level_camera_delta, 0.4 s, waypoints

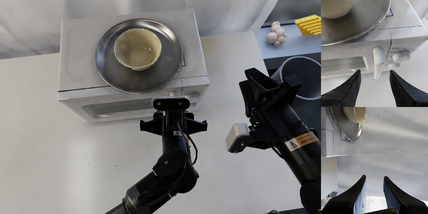R 174 362 184, -31 22 93, -4 -98 22, 29. L 33 539 181, 0 67 74, 100 0 -1, 48. Camera 781, 0 94 34, 100 0 0

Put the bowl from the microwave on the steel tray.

R500500500500500500501 L505501491499503500501
